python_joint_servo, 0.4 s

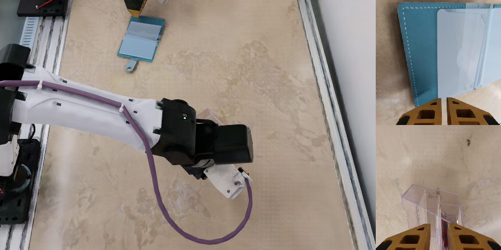R joints -4 114 88 -45 -19 48, 451 -281 90, 32 29 -90, -69 -58 -43, 13. L joints -11 98 56 -49 25 3, 255 185 39, -10 -41 -91, -22 -88 42, 0. Camera 382 -537 753, 2 44 -90, 100 -3 1
right.servo_j([-0.066, 1.997, 1.529, -0.777, -0.325, 0.844])
right.gripper.move(0.013)
left.servo_j([-0.185, 1.714, 0.969, -0.850, 0.439, 0.046])
left.gripper.move(0.000)

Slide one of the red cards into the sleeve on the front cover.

right.servo_j([-0.063, 1.984, 1.505, -0.754, -0.322, 0.853])
right.gripper.move(0.012)
